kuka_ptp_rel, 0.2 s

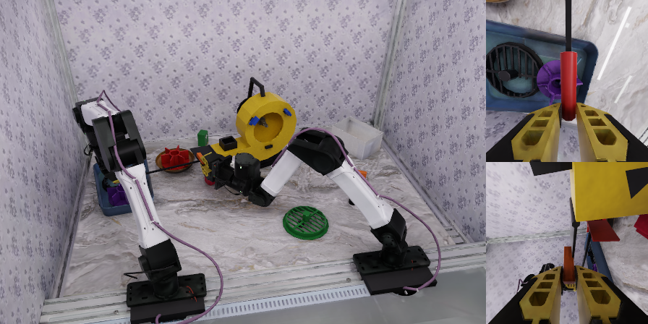R joints 53 137 75 65 15 95, 403 169 128, 78 63 3, -4 10 -99, 14. L joints 22 123 109 -80 10 97, 375 439 113, 0 -18 -98, -95 -30 5, 18. Camera -735 226 941, 80 -13 -58, -16 -99 0

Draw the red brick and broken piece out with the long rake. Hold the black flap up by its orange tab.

R: GRIP(0.0)
L: PTP_REL {A1 -0.32, A2 -0.10, A3 -0.24, A4 0.15, A5 0.02, A6 -0.34}
L: GRIP(0.0)
